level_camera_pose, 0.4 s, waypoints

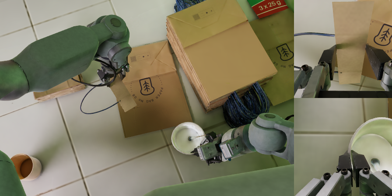R 148 1127 127, -54 84 -6, -36 -17 92, 4. L -101 1050 341, -4 100 -6, 84 7 54, 43. Camera 1201, 0 96 26, 100 0 0
R537782282446584494464483592004 L475763335496600494584507554043

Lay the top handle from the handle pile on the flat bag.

R544789280446584494464484592000 L481768335504599491563505578032
